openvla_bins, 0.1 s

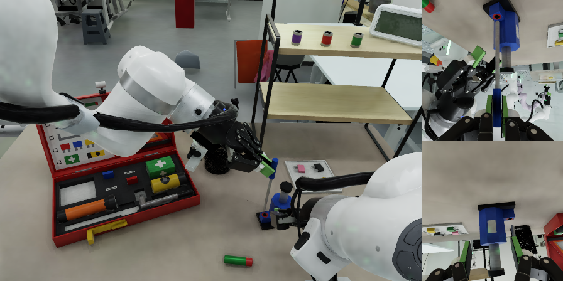R 172 152 632, -16 13 98, -98 9 -17, 62. L 117 53 600, 78 61 12, 33 -57 75, 12. Camera 582, 3 -79 -61

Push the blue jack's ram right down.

128 128 128 128 128 128 191 128 128 128 128 128 128 0
